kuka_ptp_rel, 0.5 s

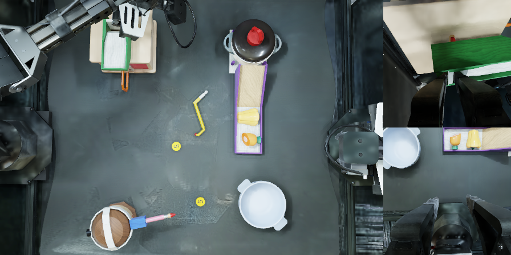R joints 0 -50 37 0 82 1, -5 -296 253, -1 34 -94, 100 0 -1, 36. L joints 37 34 -28 14 111 40, 288 173 159, -7 50 -86, -100 2 9, 7. Camera -3 1 854, 6 -1 -100, 0 -100 1

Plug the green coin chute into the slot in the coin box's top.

R: GRIP(35.0)
L: PTP_REL {A1 0.07, A2 0.13, A3 0.31, A4 -0.02, A5 -0.53, A6 -0.24}
L: GRIP(0.0)
